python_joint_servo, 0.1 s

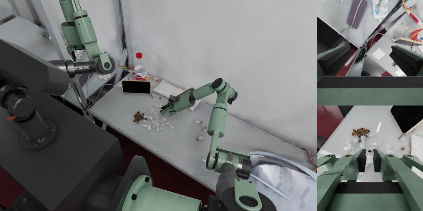R joints 148 -97 -84 -44 44 97 -85, 479 37 63, -21 64 -74, 95 31 0, 14. L joints 9 107 -134 -101 81 143 18, 407 459 240, 0 0 -100, 66 -75 0, 75. Camera -109 -328 953, 52 35 -78, 56 -83 0
right.servo_j([2.577, -1.699, -1.461, -0.768, 0.762, 1.693, -1.482])
right.gripper.move(0.014)
left.servo_j([0.161, 1.872, -2.340, -1.761, 1.407, 2.503, 0.313])
left.gripper.move(0.075)

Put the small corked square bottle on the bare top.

right.servo_j([2.409, -1.657, -1.435, -1.103, 0.727, 1.738, -1.259])
right.gripper.move(0.011)
